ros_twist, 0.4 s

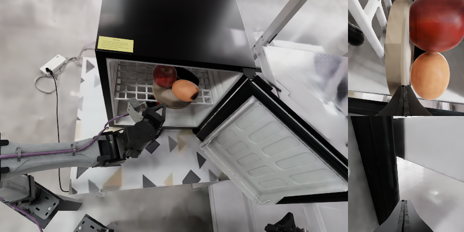R 378 -676 193, 99 -14 -3, -14 -99 -3, 0. L 432 -92 298, 99 -1 -15, 15 0 99, 0. Camera 115 -163 871, 48 4 -88, 47 -85 22

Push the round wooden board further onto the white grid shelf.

right_twist: {linear: {x: 0.000, y: 0.000, z: 0.000}, angular: {x: 0.00, y: 0.00, z: 0.00}}
right_gripper: {position: 0.000}
left_twist: {linear: {x: 0.000, y: 0.000, z: -0.001}, angular: {x: 0.00, y: 0.00, z: 0.00}}
left_gripper: {position: 0.000}
